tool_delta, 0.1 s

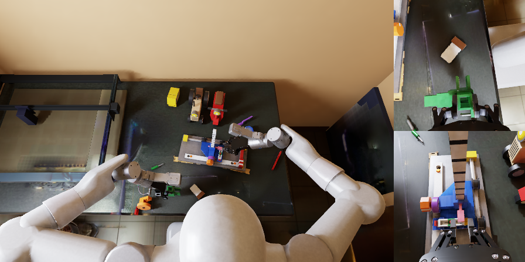R 130 1105 434, -74 66 12, 17 1 99, 18. L -119 1077 235, 50 87 -5, -7 -1 -100, 23. Camera 1191, 0 91 42, 100 0 0

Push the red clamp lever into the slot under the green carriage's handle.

R495497495501495494499 L501500499500500500477
